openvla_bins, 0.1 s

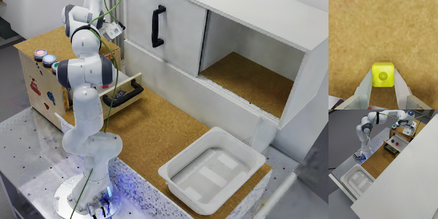R -410 -312 1919, -27 64 72, 50 -55 67, 34. Camera 1294, 5 -76 -65

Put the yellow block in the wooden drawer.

128 128 128 128 128 128 79
